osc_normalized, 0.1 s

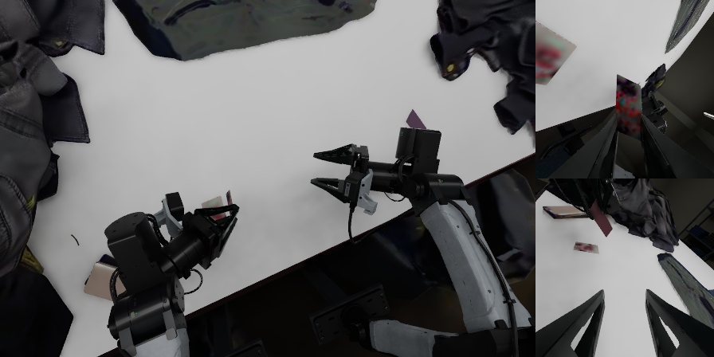R 401 -166 121, 41 83 -39, 89 -26 38, 55. L 381 33 138, 16 -83 -54, 66 -31 68, 31. Camera 493 36 701, -12 -16 -98, -32 -93 19

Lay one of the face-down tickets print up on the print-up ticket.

[-0.003, -0.083, -0.018, -0.009, 0.046, -0.055, -0.23, -0.005, 0.000, -0.014, 0.060, -0.039, -0.024, 0.44]
